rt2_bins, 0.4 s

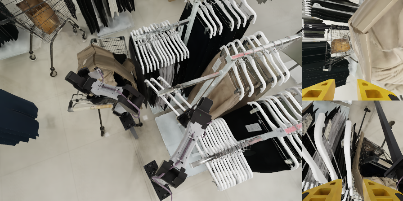R 275 -8 1264, -1 37 -93, -98 -19 -6, 22. L -78 522 1249, 23 85 -48, 5 -50 -86, 23. Camera 11 -132 2122, 17 32 -93, 88 -48 0

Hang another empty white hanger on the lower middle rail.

0 128 128 128 128 128 128 196 128 128 128 128 128 128 191
